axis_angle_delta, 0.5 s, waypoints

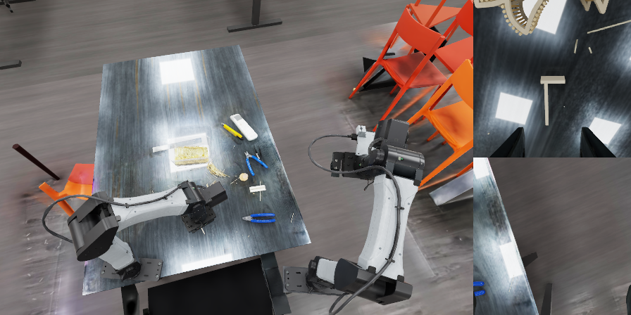R 275 -360 307, 47 0 -88, -3 -100 -2, 98. L 155 90 55, 0 -1 -100, 57 -82 0, 37. Camera -110 -42 949, 53 2 -85, 6 -100 1

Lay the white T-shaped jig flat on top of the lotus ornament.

left position: -0.5 0.0 -4.7; rotation: 0.80 0.56 -0.22 1.1; gripper: 3.6
